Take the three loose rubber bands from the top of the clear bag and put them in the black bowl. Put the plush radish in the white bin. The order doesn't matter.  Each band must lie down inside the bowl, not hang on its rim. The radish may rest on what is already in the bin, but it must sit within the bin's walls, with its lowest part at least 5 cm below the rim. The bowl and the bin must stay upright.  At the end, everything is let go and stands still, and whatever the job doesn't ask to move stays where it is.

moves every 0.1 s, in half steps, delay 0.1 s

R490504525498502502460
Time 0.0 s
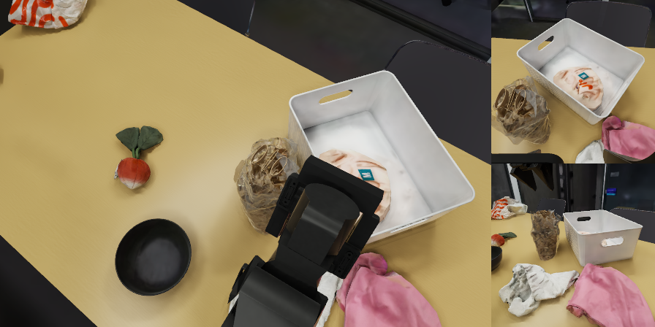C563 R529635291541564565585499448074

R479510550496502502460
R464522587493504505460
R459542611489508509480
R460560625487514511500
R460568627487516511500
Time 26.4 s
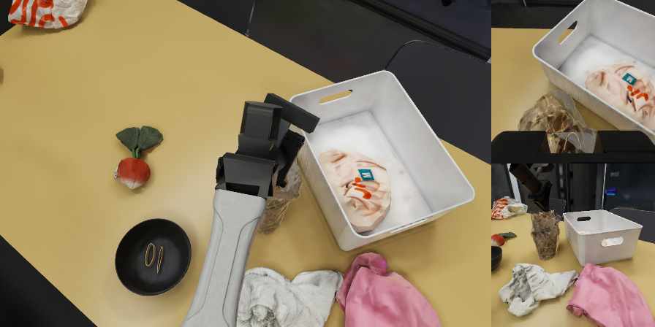C563 R517658330541571557582499442011

R400422430504482496500
R369442417502476498500
R355488416498474500500
R357534416490476501500
R364572425486478501500
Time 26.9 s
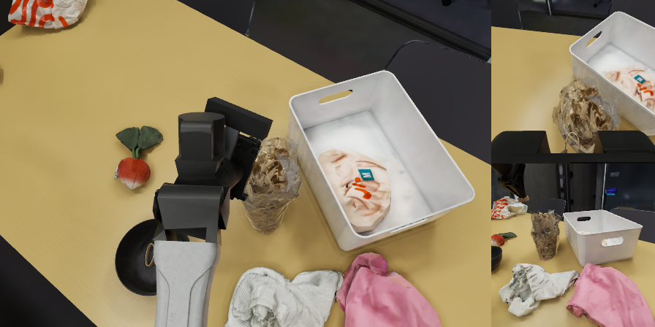C563 R491645316530568567591500459011

R370586433486480501500
R381596442492482501500
R390596451500484502500
R405608465504486504500
R414616476508486505500
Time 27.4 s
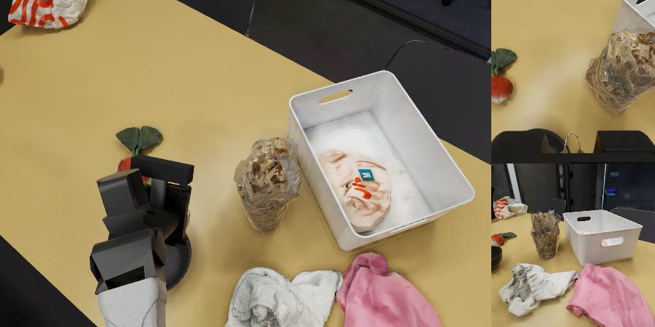C563 R467664302518575563597495477011

R431626489510488505500
R440632498511490507500
R455622510513492507500
R462610519515494509500
R469596525515494507500
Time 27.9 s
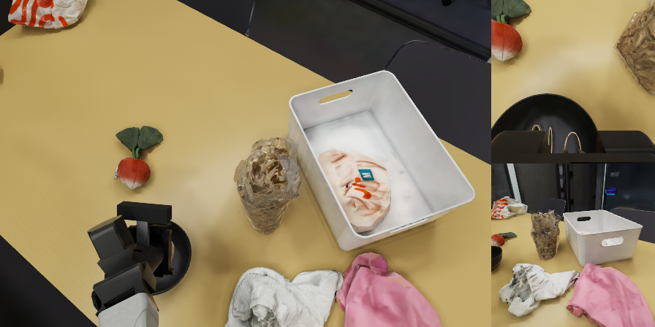C563 R457691294512578561599494488011

R474588524513494507500
R478568522513494507500
R480554518511494507500
R483532514510494505500
R485518511508496505500
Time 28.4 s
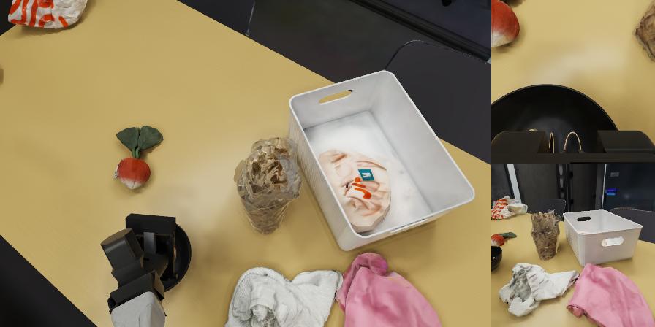C563 R455707296509576565599497490011

R489512507504496502500
R492514499
R494516495
R495516493
R497516494
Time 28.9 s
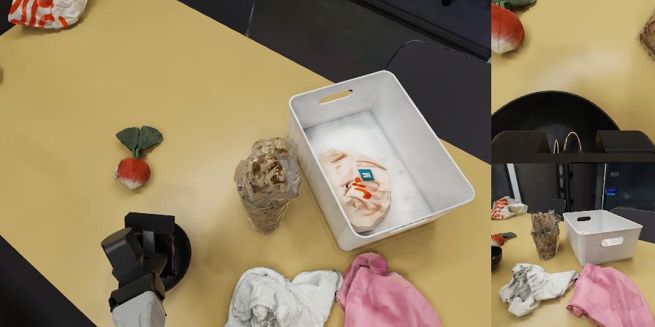C563 R454706298508574567600499490011

R499512494
R498506496
R498502500
hold
hold
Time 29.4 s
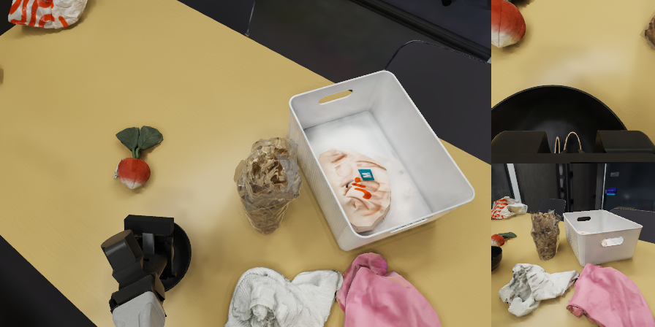C563 R453708297507575566600498492011

hold
hold
R502500498500500500540
R502500498500500500540
R502500498500500500532
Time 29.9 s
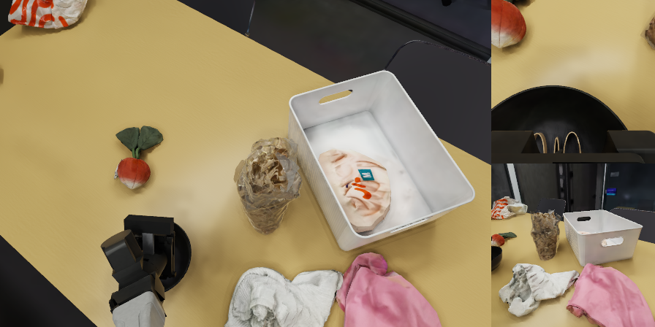C563 R453708297507575566600498492044

R502498500500500500511
hold
hold
hold
R500472502500500504500
R498446504499498506500
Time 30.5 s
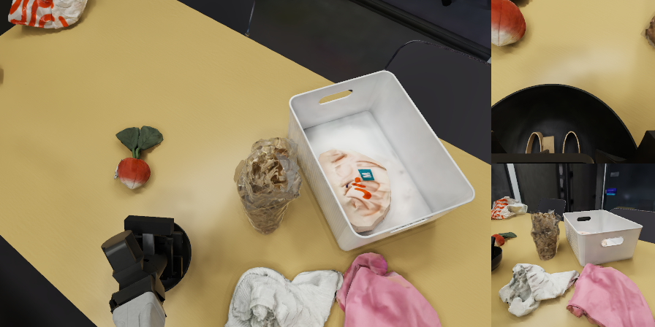C563 R453708297507575566600498492055

R495406514499496512500
R491368529500494518500
R484352559499490528500
R479358570493484533500
R471400590486478541500
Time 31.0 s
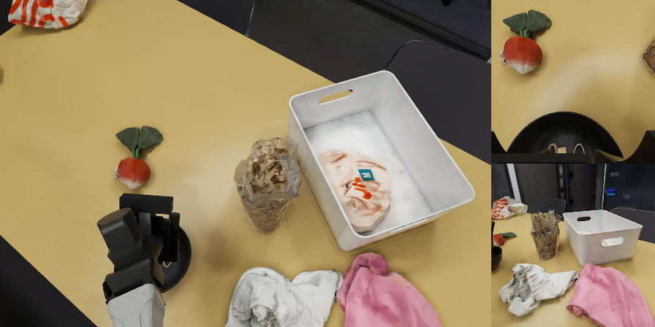C563 R452689305497574568599509494055

R462444603480474544500
R451496610478472546500
R445518615479472550500
R441522617485474551500
R442516621493476554500
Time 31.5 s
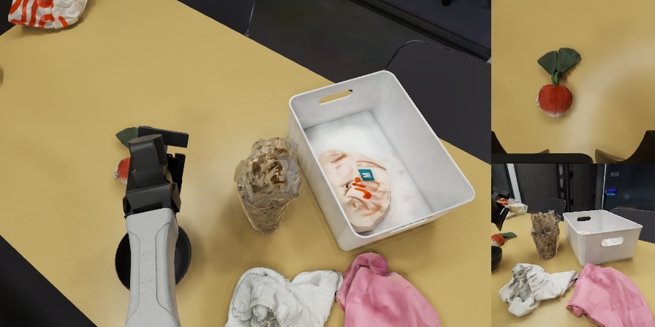C563 R446681331470574561593536503055

R445514609497482548500
R448516600500486544500
R454520580501490534500
R462524565501494528500
R474520544502498520500
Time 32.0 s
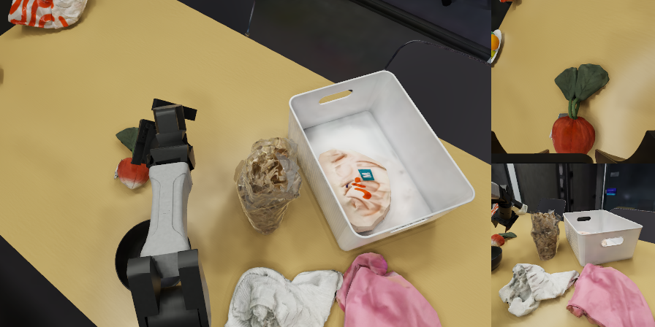C563 R437691352446565553580559510055

R481516534503500514500
R489502527503502510500
R492492523505502507500
R494486520505502507500
R496486518504502504500
